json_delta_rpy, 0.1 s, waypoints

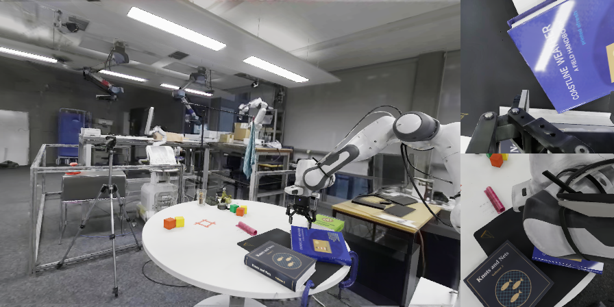R 617 -76 128, 0 1 -100, -98 -19 0, 87. Camera 68 939 549, 73 -67 -7, -67 -74 8

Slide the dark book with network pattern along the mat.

{"arm": {"position": {"x": -20.5, "y": 37.3, "z": -17.8}, "rotation": {"roll": -0.4, "pitch": -0.4, "yaw": -3.6}}}
